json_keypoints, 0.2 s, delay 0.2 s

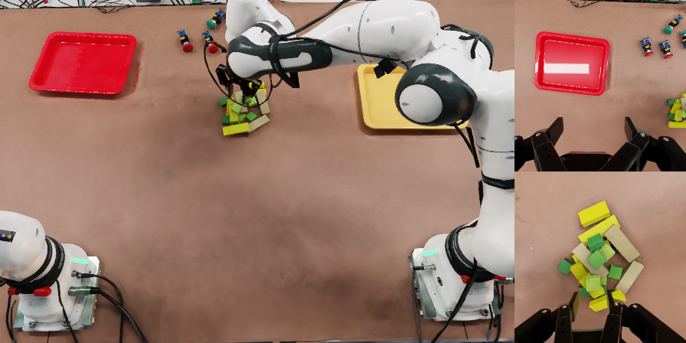R 488 42 103, -8 10 -99, -45 -89 -6, 44. L 599 465 389, 7 -3 -100, 3 -100 3, 88. Camera -179 -14 1016, 41 0 -91, -2 -100 -1
{"right": {"points": [496.8, 29.2, 222.0, 502.1, 70.4, 104.9, 473.0, 13.1, 101.1]}, "left": {"points": [590.4, 468.7, 508.9, 600.0, 411.2, 391.0, 597.3, 518.7, 387.5]}}

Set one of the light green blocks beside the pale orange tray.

{"right": {"points": [493.8, 34.9, 176.2, 500.2, 79.0, 60.2, 470.8, 21.4, 54.8]}, "left": {"points": [571.3, 408.1, 473.9, 586.7, 369.3, 355.2, 582.5, 444.5, 354.1]}}
